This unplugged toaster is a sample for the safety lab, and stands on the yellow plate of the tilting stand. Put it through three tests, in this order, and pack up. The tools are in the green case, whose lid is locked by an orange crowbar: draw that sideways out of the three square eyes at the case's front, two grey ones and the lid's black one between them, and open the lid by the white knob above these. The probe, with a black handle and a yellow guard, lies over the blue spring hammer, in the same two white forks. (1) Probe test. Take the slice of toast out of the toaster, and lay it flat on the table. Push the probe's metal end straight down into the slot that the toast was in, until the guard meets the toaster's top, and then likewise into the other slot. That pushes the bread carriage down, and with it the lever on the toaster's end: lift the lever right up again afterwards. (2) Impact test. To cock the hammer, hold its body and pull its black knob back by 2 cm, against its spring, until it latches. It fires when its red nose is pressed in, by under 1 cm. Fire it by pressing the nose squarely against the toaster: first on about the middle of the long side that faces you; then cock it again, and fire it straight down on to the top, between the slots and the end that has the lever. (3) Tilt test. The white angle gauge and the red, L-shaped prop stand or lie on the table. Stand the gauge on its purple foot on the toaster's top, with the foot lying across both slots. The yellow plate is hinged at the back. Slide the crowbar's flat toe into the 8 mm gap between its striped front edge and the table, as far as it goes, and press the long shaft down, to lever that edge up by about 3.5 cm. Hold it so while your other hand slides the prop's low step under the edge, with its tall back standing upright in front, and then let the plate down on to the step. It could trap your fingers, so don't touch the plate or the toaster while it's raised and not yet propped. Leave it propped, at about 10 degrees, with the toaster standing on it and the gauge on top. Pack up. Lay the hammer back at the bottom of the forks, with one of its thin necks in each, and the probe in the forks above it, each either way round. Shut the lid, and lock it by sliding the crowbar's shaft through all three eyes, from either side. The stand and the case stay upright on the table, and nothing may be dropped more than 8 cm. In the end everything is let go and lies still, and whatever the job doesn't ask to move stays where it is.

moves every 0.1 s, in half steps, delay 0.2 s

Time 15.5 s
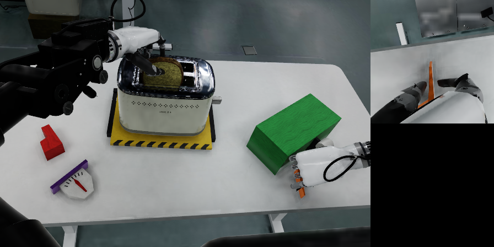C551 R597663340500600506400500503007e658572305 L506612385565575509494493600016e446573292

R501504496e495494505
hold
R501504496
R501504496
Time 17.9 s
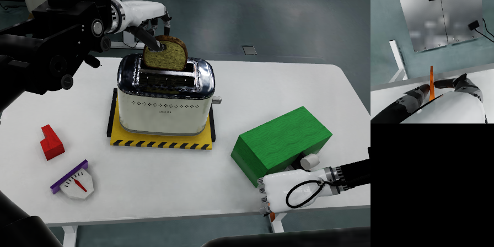C551 R574661321500600498402501518004e653570309 L507597384565575509494493600003e447566292

R501466494498526502500 L496500499
R501482496498512502500
R496492498
R496496501
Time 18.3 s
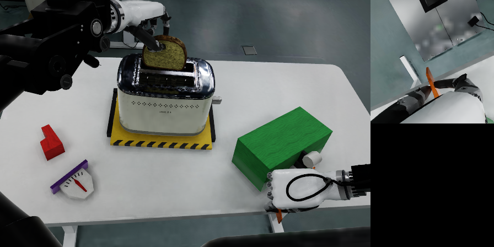C551 R575655319501600493407504537002e656567306 L507596384565575509494493600003e447566291

R496494501
R494494501
R494496501
R496496501
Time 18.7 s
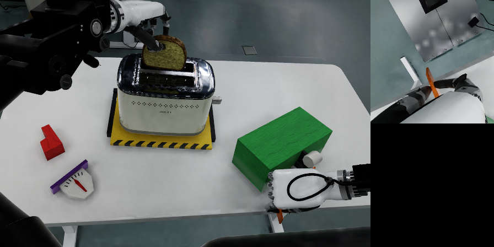C551 R575655319501600493407504537002e656567305 L507596384565575509494493600003e446566291

R496496501
R496500501502500502500 L497500477490498499500
R496504501 L492498453482496500500
R496512499506502503500 L486504418467494502500
R498518500506502501500 L484514389451492502500
R498520498504500501500 L484536387445494503500
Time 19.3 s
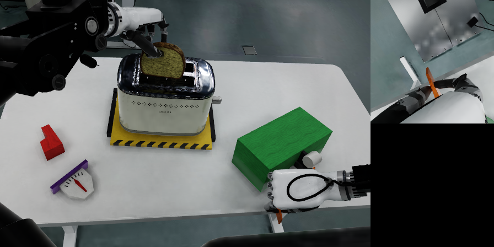C551 R575656319500600495407502537002e656568306 L506598374565576498491510599003e444564288

R498520498506500501500 L487554396445496503500
R498520498 L490580408443496503500
R498520500504502501500 L492592420443496503500
R498516500 L496610433443494501500
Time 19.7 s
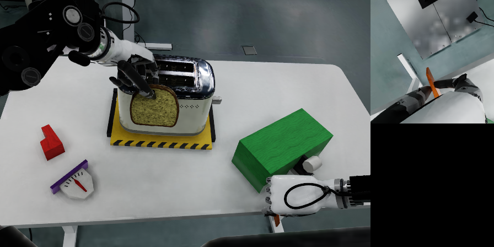C551 R575660319500600498407501538002e655570307 L503609352565569470488549586003e442563284

R498512498502500500500 L499618445443490501500e525508538
R501508496 L501628462448486499500e536516551
R501504496 L503628480454482500500
R500504498 L505616491464484499500
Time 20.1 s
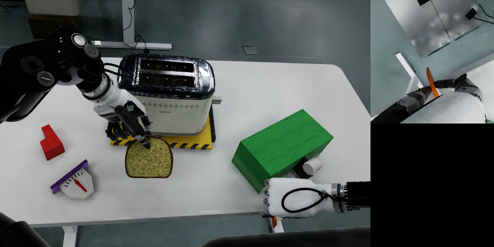C551 R575662319500600501408499539002e655572308 L502633340569552450483579559003e445567289

R500504498 L503604494476488499500
R501502496 L506568499488492498500
Re491490507 L502544496e518510516
Re491490507 L504518501e513494512
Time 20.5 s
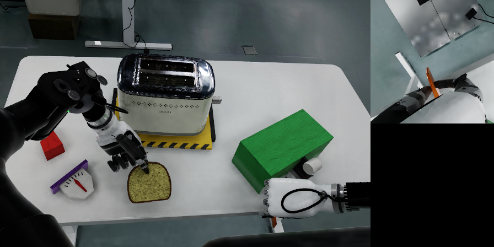C551 R575662319500600501408499539002e654572308 L502653339575542449478589540003e451574297

L500504500
L504498502
hold
hold
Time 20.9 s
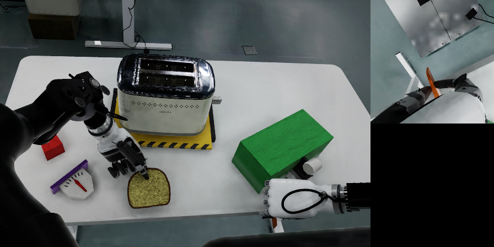C551 R575662319500600500408500539002e654571309 L502655339575542449478589540003e452575298

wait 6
L500506500
L500512500
L498516500
L498516498
L498516498
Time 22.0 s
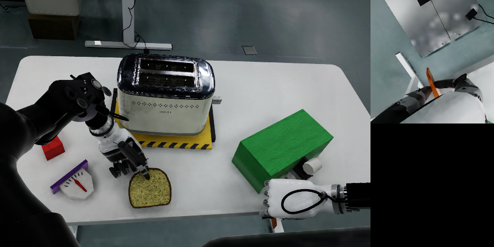C551 R575662319500600500408500539002e654571309 L503657339575542449479589541003e453576298

L498516498
L498510498
L498506498
L498504498
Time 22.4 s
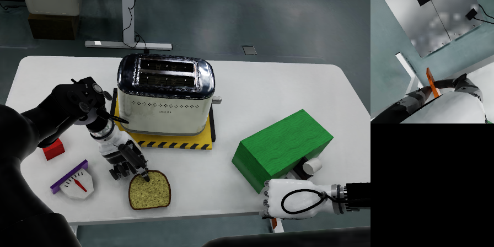C551 R575662319500600500408500539002e654571309 L503659339575542449479589541003e453577299

L498504498
L498504498
L498504498
L500500500
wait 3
L500500500500500500534
L500500500500500500534
L500500500500500500519
